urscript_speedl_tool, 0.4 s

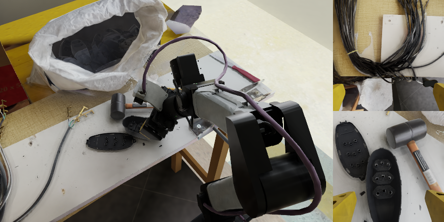R -44 619 485, -61 72 33, 34 -13 93, 75. L -454 408 164, -27 89 37, 80 0 60, 94. Camera 701, 0 78 63, 100 0 0

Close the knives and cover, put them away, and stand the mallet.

speedl(in_tool([-0.015, -0.004, 0.020, 0.03, 0.02, -0.07]), a=5) # right
rq_move(54) # right
speedl(in_tool([0.000, 0.000, 0.000, 0.00, 0.00, 0.00]), a=5) # left
rq_move(0) # left
